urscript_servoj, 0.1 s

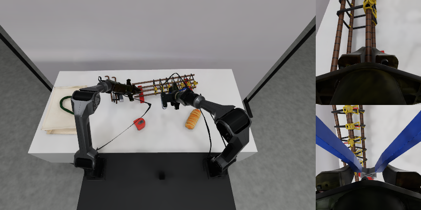R joints 29 102 -60 -14 20 -58, 376 -89 196, 56 22 -80, -79 -11 -60, 51. L joints -8 130 -81 -68 40 -49, 467 116 110, 32 -66 -68, -95 -19 -26, 12. Camera -161 3 1003, 51 -1 -86, -1 -100 1
servoj([0.5048, 1.7724, -1.0457, -0.2477, 0.3473, -1.0087]) # right
rq_move(124) # right
servoj([-0.1312, 2.2754, -1.4125, -1.1846, 0.6905, -0.8616]) # left
rq_move(224) # left

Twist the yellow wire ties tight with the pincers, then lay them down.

servoj([0.5155, 1.7735, -1.0567, -0.3481, 0.3755, -1.4828]) # right
rq_move(135) # right
rq_move(255) # left
